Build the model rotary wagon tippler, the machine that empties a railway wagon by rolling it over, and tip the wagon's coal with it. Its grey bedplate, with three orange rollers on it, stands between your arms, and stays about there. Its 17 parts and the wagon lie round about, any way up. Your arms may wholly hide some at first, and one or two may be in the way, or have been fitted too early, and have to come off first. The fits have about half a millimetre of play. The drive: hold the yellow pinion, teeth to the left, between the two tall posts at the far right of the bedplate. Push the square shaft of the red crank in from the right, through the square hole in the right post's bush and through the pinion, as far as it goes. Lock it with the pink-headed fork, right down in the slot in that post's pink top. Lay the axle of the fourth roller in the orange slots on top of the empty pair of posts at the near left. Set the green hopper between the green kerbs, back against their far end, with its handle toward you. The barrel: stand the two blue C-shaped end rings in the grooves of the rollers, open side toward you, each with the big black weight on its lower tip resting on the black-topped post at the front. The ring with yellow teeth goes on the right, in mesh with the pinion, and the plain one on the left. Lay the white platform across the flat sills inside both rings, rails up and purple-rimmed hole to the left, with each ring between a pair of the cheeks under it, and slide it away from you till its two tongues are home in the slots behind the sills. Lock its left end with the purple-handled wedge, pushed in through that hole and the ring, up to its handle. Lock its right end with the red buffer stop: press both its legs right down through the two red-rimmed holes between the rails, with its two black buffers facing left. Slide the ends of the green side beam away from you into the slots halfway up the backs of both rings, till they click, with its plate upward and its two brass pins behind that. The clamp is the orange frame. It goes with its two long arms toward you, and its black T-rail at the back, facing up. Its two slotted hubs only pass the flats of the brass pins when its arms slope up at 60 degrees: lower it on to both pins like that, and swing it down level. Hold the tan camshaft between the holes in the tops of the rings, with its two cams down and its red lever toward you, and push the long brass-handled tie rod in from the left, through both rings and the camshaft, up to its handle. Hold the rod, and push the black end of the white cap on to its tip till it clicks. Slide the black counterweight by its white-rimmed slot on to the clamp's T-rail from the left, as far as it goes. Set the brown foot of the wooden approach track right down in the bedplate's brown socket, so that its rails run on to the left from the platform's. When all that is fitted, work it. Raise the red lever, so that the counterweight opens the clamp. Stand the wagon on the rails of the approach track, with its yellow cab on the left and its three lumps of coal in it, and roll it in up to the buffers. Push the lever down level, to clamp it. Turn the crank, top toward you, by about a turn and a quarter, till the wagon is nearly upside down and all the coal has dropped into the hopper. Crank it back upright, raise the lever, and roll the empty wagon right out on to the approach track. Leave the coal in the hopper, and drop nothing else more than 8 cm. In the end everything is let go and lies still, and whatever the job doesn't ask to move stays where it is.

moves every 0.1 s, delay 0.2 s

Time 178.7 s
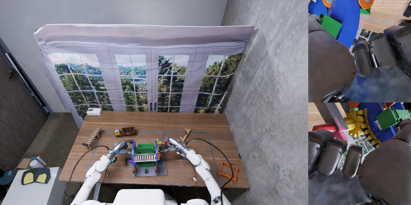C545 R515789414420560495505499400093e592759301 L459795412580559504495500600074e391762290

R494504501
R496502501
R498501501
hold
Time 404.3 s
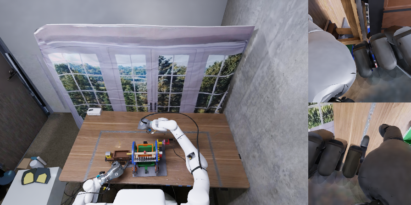C545 R481776443519587546583511445027e563734353 L432815393495535594586453521093e381751271

L506500498
L506500499
L506500498e496497505
L506500498e496497504
L506500497
L506499497
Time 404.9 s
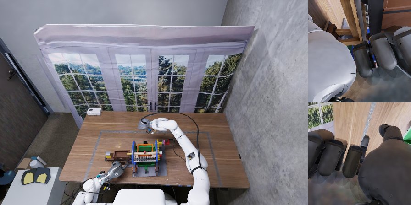C545 R481776443519587546583511445027e563734353 L432815393495534594585453522093e380751271

L506499497
L506500497
L506500497
L506500497
L506500497
L506500497
L506500497
L506500497
L506500497
L506500496
L506501496
L506500495
L506499494
L506500494
L506500496
L506501496e497497503
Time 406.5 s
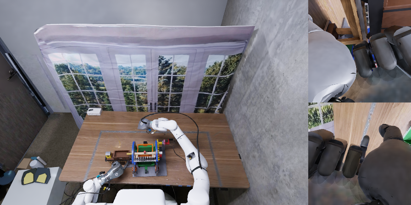C545 R481776443519587546583511445027e563734353 L432815393495534594586453522093e380750272

L506501496e497497503
L506501497
L505500497
L505500497
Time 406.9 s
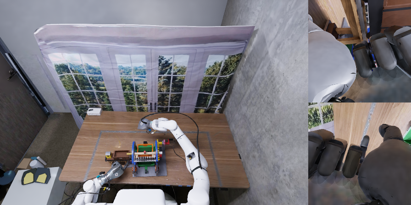C545 R481776443519587546583511445027e563733353 L432815392495534594586453522093e379749272

L506500497
L505500497
L505500497
L505500497
L505500497
L505500497
L505500497
L505500497
R500485500 L503501498
R500470500 L501501499
R511469497500503505500 L499501498
R522478492499506510500 L498501498
R535496489497509512529 L498501496
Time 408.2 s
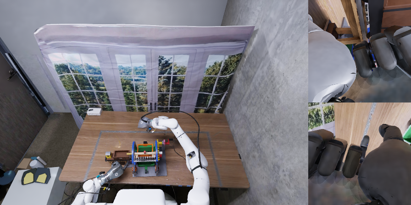C545 R482769442518587545583511445027e565733353 L432815392496534594586453521093e379749273

R536502486496509513529 L498501494
R527504488497506510513 L499501494e495494501
R526504489498506510500 L498499492e493492500
R529502487497507512500 L498500489
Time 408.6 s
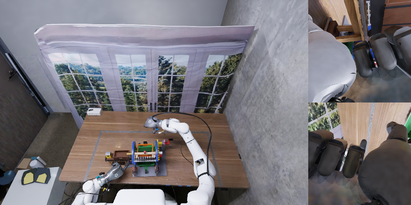C545 R494766438509591541573522436053e575740345 L433816391497534594586452520093e379749272

R528504490497507510500 L498501490
R528503490497507510500 L497500487
R530502487497507512500 L496497484
R529503490498507510500 L496498485
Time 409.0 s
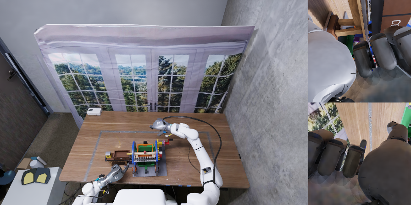C545 R504767434499593537564529429054e584746334 L433816386497535594586452520093e377746271

R528504489498507510500 L496497485
R531503487497507512500 L496494482e491484495
R529504490497507509500 L497495484e492485497
R529504490497507509500 L499496484
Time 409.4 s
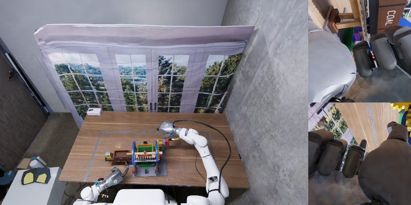C545 R515767430487593535551536422054e590750322 L433814379497534594586452520093e375743267

R530502487497507512500 L498495483
R529504490497507510500 L497495488
R529505489497507510500 L496497496
R533503487497508512500 L496498501
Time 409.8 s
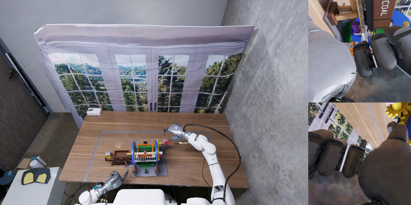C545 R527768425476592533538540416054e594753311 L434812372498535594586452520093e373738265

R529504489497507509500 L496498502
R529506490497507509500 L496499502
R529503490497507510500 L496499502
R529505490497507510500 L497499502
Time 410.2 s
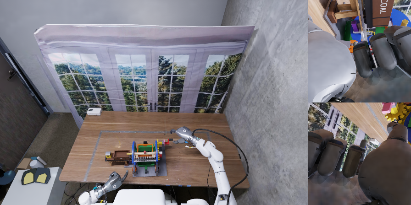C545 R538768421466589532524541412054e597754301 L434812371497535594586452520093e372737265

R516504494499504506500 L497500501
R513503495499503504500
R513501494499503505500
R515502495498503505500
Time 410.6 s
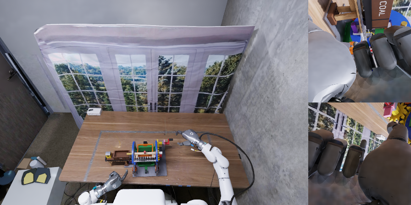C545 R546769418459585532514541410054e597755294 L433812372497534594586453520093e372736265

R512503496498503504500
R510501497499502503500
R508501497499502503500
R508501497499502503500
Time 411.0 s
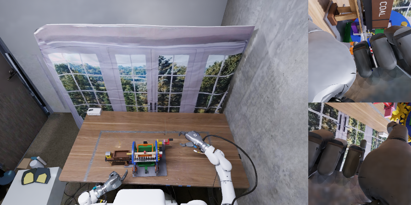C545 R551770416455583532508540409054e597756290 L433812372497534594586453521093e372736265

R508501497499502503500
R509501498500502503500
R505501499
R502501500
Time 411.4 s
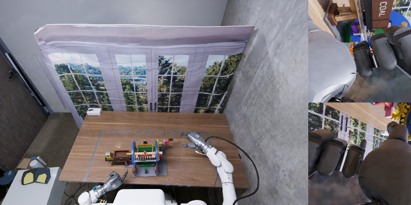C545 R554770415453582533505539408054e598756289 L433812372496534594586453521093e372736265

hold
hold
hold
hold
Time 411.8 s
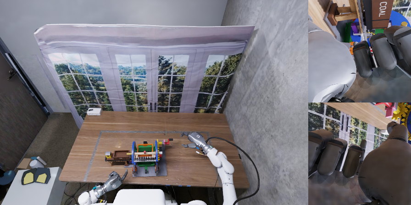C545 R555770415453582533504539408054e597756288 L433812372496534594586453521093e372736265

hold
hold
hold
hold
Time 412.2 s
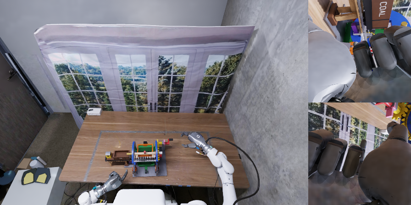C545 R555770415452581533504539408054e597756288 L433812372497534594586453521093e372736265

hold
hold
hold
hold
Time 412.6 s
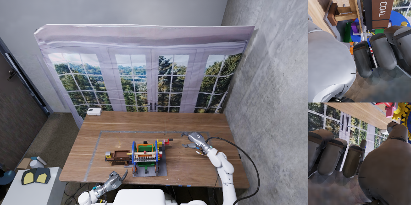C545 R555770415452581533503539408054e597756288 L433812372497534594586453521093e372736265

done
